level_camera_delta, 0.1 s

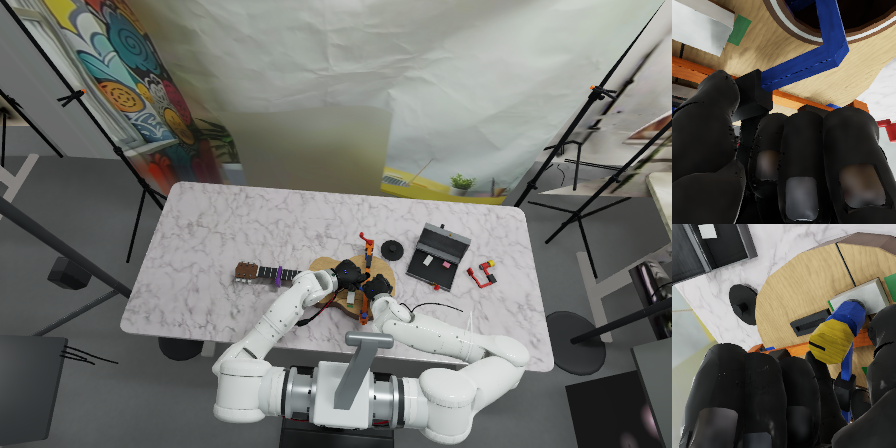R 157 1267 438, 0 100 -1, 17 -1 -99, 47, tips 6 -124 213, 23 -172 203, 12 -122 113, 25 -126 115, 25 -115 98. L 83 1298 487, 39 87 -30, 56 4 83, 15, tips -8 153 187, 1 165 190, -9 130 109, -4 126 98, 9 126 85. Camera 1416, 0 87 50, 100 0 0

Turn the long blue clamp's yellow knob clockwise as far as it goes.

R500500500500500500503 L504498497500501499485t499501500i500501500r500500500
